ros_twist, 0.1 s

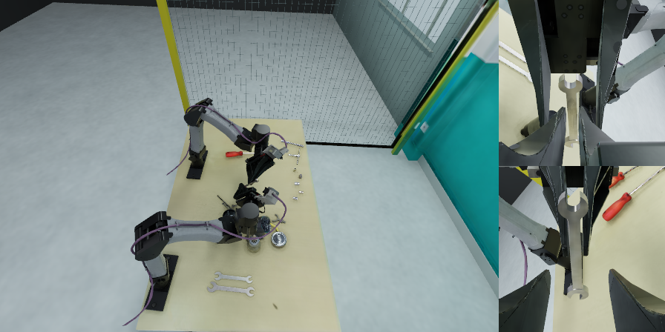R 309 2 262, -2 100 -1, 69 0 -73, 45. L 332 22 285, 0 -100 -1, -69 -1 72, 9. Camera 371 -534 1057, -6 63 -77, 100 10 1

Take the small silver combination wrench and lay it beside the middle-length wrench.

right_twist: {linear: {x: 0.000, y: 0.000, z: 0.000}, angular: {x: 0.00, y: -0.03, z: 0.00}}
right_gripper: {position: 0.028}
left_twist: {linear: {x: 0.000, y: 0.000, z: 0.000}, angular: {x: 0.00, y: 0.00, z: 0.00}}
left_gripper: {position: 0.000}
